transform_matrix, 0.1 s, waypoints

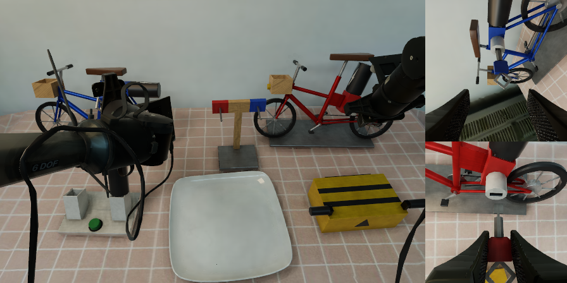R 468 -318 137, 40 -8 -91, 2 -100 9, 24. L 443 229 205, 77 56 -31, -36 -3 -93, 64. Camera 15 16 541, 70 1 -72, 0 -100 -2
right matrix: 0.918 0.022 0.397 0.468 0.057 -0.995 -0.078 -0.318 0.393 0.095 -0.914 0.137; gripper: 0.024
left matrix: 0.533 -0.360 0.766 0.443 -0.827 -0.031 0.561 0.229 -0.178 -0.932 -0.314 0.205; gripper: 0.064

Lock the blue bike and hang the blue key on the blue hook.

right matrix: 0.914 0.028 0.404 0.468 0.063 -0.995 -0.073 -0.318 0.400 0.092 -0.912 0.137; gripper: 0.000
left matrix: 0.575 -0.344 0.742 0.455 -0.797 -0.030 0.603 0.236 -0.186 -0.938 -0.291 0.198; gripper: 0.066
